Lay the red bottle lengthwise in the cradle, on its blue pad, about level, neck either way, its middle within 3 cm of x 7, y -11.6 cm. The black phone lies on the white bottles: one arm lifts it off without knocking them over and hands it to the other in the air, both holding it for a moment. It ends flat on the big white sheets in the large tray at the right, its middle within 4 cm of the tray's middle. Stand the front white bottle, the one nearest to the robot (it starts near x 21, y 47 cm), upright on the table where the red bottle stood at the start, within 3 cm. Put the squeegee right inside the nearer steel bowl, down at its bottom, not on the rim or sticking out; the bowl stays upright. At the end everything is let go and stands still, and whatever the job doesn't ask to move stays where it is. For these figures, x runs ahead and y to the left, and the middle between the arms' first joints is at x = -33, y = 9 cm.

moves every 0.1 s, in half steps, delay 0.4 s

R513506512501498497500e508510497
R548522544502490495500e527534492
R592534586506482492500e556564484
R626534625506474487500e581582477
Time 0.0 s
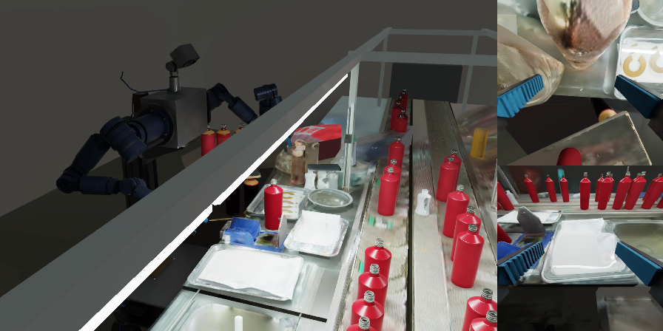C521 R457689594588536469466501406091e324667642 L550680790525596492472499404092e520657840

R646528658500466483500e602586472
R644516671494462483500e614578470
R632512672488460485500e618566468
R612502657486464486500e614552470
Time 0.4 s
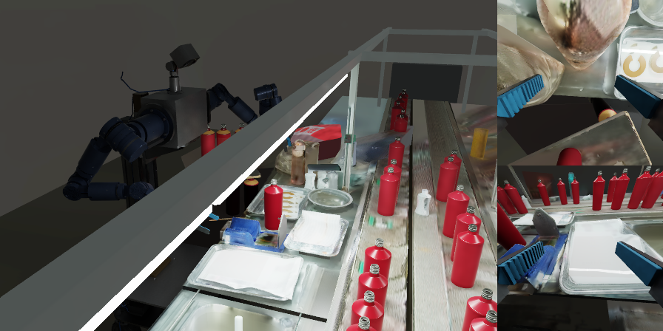C521 R471694608592532479475508403091e332675640 L550680790525596492472499404092e520657840

R578502623486472490500e591534476
R545502573489484493500e556518484
R517502524495494498500e521506494
R503504501
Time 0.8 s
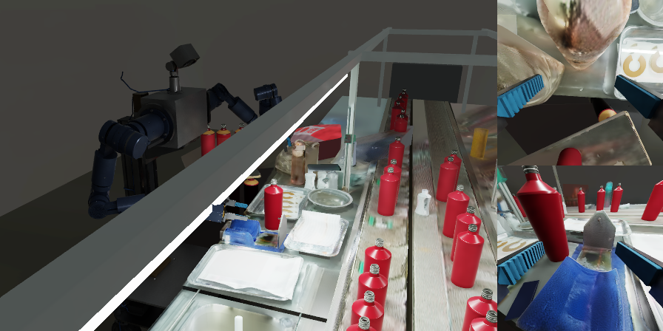C521 R500698644598520505504506400091e354690634 L550680790525596492472499404092e520657840

R499506498
R499506498
R499504498
R499504498
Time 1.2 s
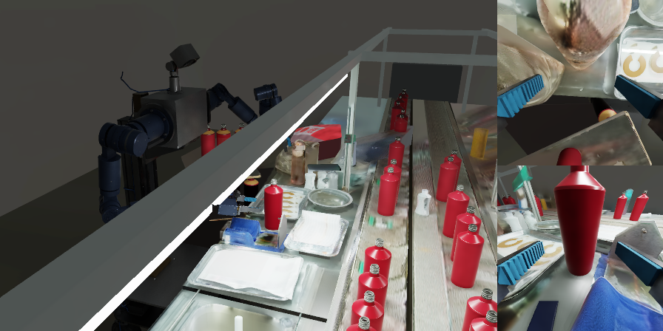C521 R508697658598517514515500401091e365694631 L550680790525596492472499404092e520657840

R500504500
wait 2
R509502501
R520506503
R525506504 Le503472533
R525504504 Le504462541
R525504504
R525502504
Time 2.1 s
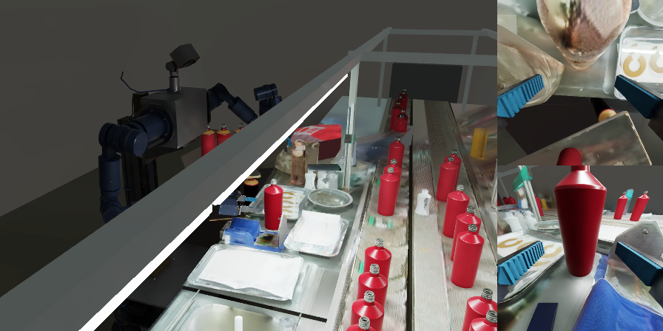C521 R510698658597517515515500401091e367695631 L550680790525596492472499404092e520656840

R525502504 Le503460539
R525502504 Le504452545
R525502504
R527502503
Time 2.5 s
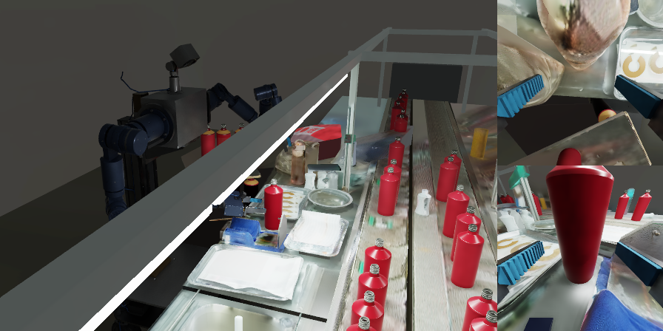C521 R515699659597517514515500401091e372696632 L550680790525596492473499404092e520653844

R527502505
R525502506 Le502464529
R520502503 Le502464529
R518500502
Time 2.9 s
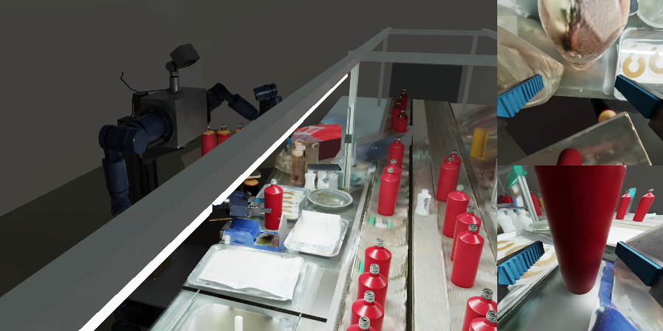C521 R520700660597517514515500401091e377696633 L551680790526596491472499404091e521649848

R511500502500500500463
R509500501500500500463
R504500501500500500480 L500490500
R500500500500500500480 L500480500e506466511
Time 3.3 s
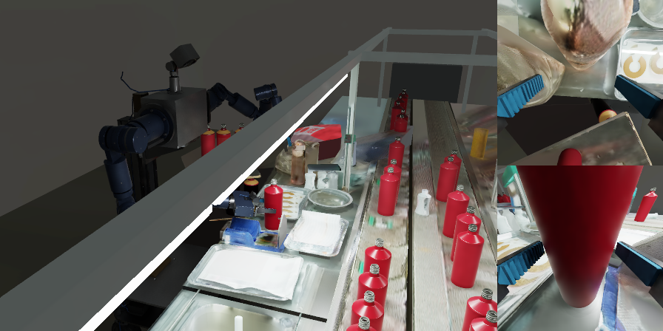C521 R525700660598517514515500401091e382697634 L551680790526596492473499404091e521645851

R500500500500500500480 L500476500e508464510
L500474500
R500488500 L500474500
R500478500 L500476500
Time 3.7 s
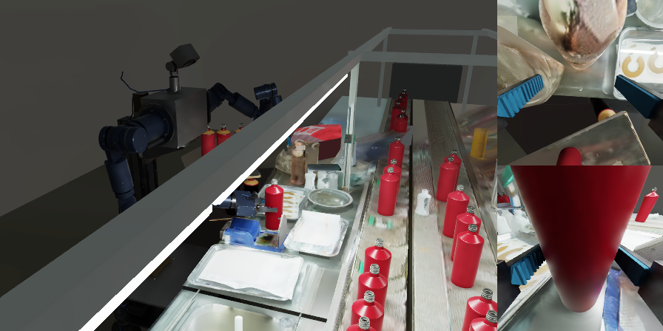C521 R526700660598517514515500401076e383697634 L550678790525596492473499404091e521643851

R500474500 L500476500
R500472500 L500476500e503462509
R501470502 L500476500e503460514
R501472502 L501474502
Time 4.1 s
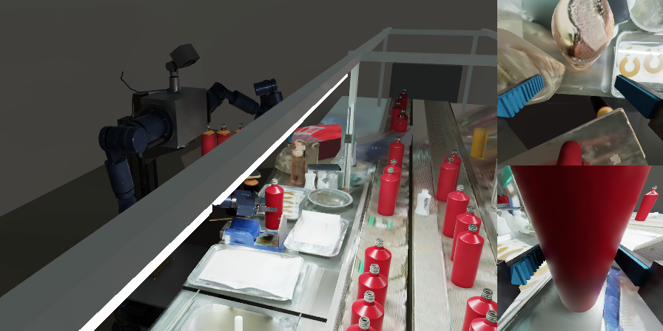C521 R527699660597518514514501401076e384697633 L550673790526596492473499404091e523638852

R500472500 L500474500
R500472500 L500476500
R500474500 L500476500
R500472500 L500476500
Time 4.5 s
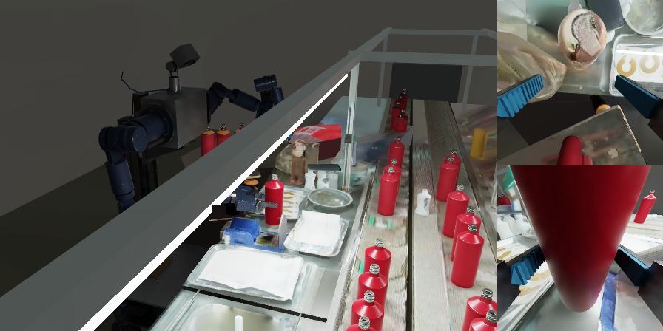C521 R526694660597518514514501401076e386697629 L550668790526596492472499404091e524632852

R502482499 L500486500
R502494499 Le499486509
Le497488510
hold
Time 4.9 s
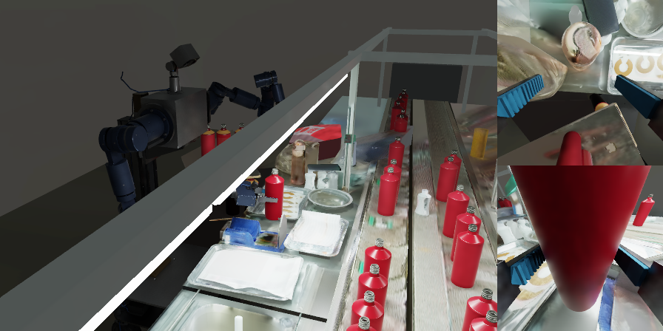C521 R526688660597518514514501401076e388697627 L550663790526596492472499404091e525629851

hold
hold
hold
hold
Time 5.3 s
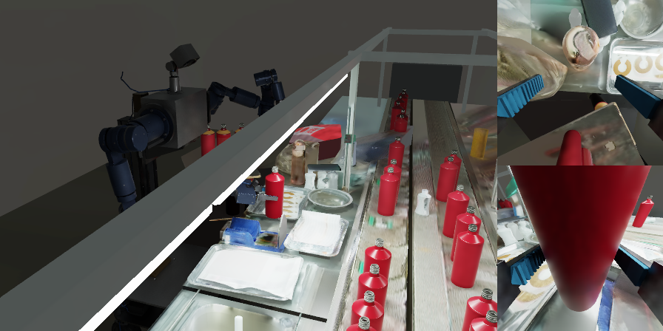C521 R527687660597518514514501401076e389697626 L550662790526596492472499404091e525627851

hold
hold
R493498498501502510490
R486498497503506520490
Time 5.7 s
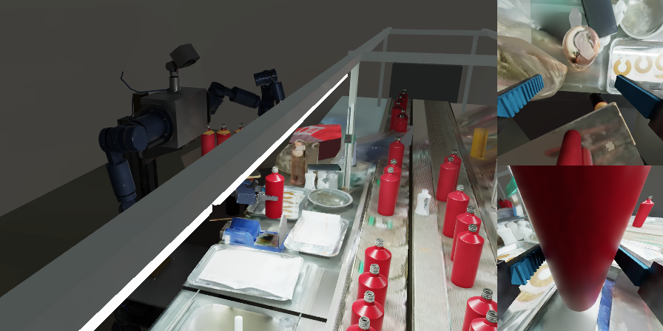C521 R527687660597518514514501401076e390697626 L550662790526596492473499404091e525627851

R480496497504508528490
R477496495504508535490
R475492496505508537490
R475490496505508537490
R475496496505508537490e586474516 L502500499504510499500
R476490498506508534490e591466512 L505498496506520500500
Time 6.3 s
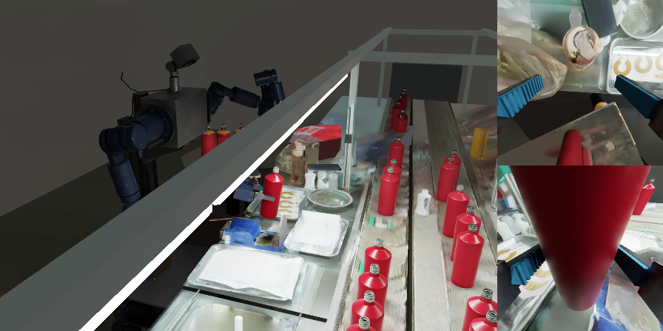C521 R523687659593534510509504401076e397696626 L550662790526596492473499404091e525627852

R475494494502508535490 L509498495508528499500
R475490496504508535490 L509498495510534499500
R475492496505508537490 L509496495512534498500
R475492494505508537490e579446506 L511496494512534498500
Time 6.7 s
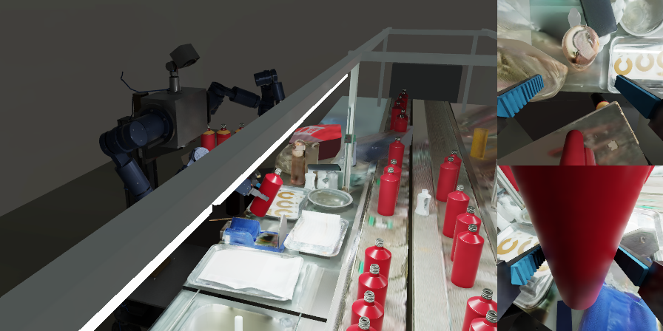C521 R517686658581558506502508400076e413691632 L551662790525596492468501405091e525626851

R476504492503508531490e559458487 L508498493510532499500
R482510485501506527490 L507498495508530499500
R485510488501504521490 L505498496506522500500
R486512490502504518490 L505498496508520499500
